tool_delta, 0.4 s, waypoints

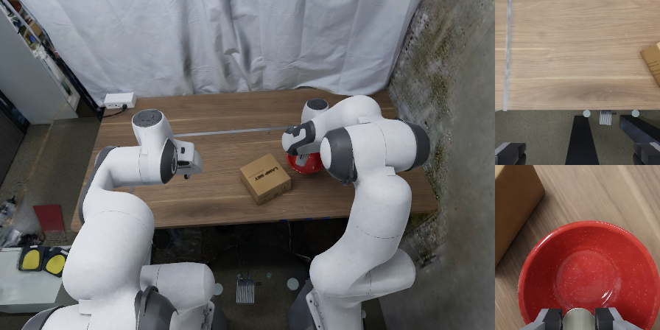R 224 1014 735, 2 100 1, 42 -2 91, 23. L -253 807 498, -3 100 4, 100 2 5, 78. Camera 1125, -2 83 55, 100 2 0

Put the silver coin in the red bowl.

R502514544502501486496
